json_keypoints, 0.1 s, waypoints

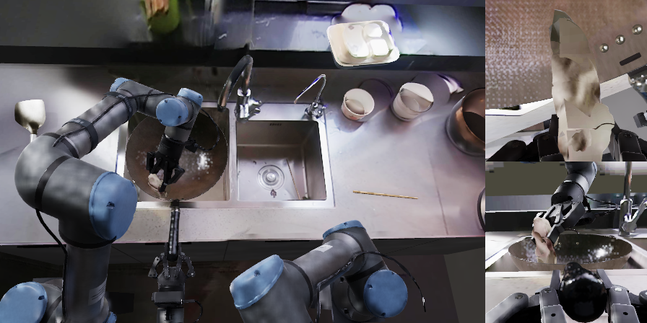R 158 117 259, 100 0 0, 0 -100 0, 36. L 352 174 264, -73 37 -58, -57 -80 20, 42. Camera 0 0 1396, 36 -9 -93, -4 -100 8
{"right": {"points": [38.2, 117.6, 258.6, 158.3, 145.3, 259.2, 158.0, 88.8, 259.2]}, "left": {"points": [438.6, 129.5, 333.7, 334.0, 149.5, 270.3, 369.1, 198.7, 258.0]}}

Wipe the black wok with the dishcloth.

{"right": {"points": [38.2, 117.6, 259.1, 158.2, 126.6, 259.2, 158.1, 106.6, 259.1]}, "left": {"points": [438.8, 128.3, 332.3, 345.8, 166.4, 265.8, 357.9, 185.6, 263.7]}}
